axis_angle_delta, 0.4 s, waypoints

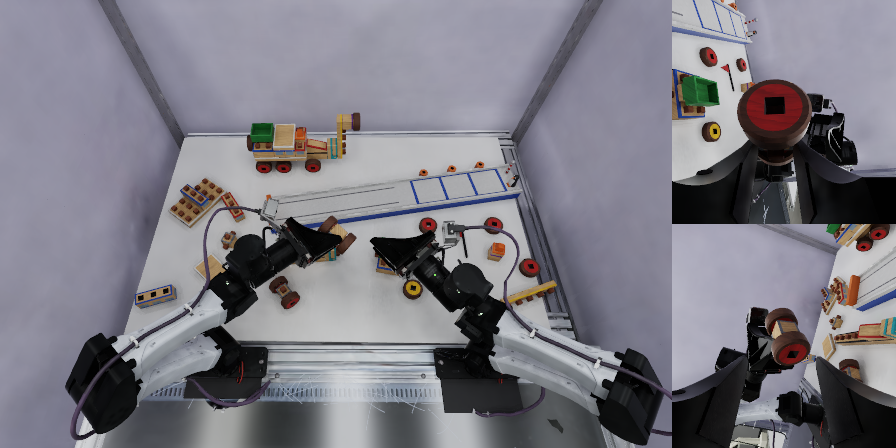R 194 -62 258, 76 65 9, 25 -16 -96, 65. L 213 40 246, 63 -77 -6, -19 -23 96, 31. Camera -173 15 960, 51 2 -86, 1 -100 -2

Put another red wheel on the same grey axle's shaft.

right position: -3.2 -3.3 2.1; rotation: 0.46 -0.34 0.82 1.2; gripper: 6.6
left position: -2.6 0.0 -2.6; rotation: 0.53 -0.68 -0.50 42.0; gripper: 0.0
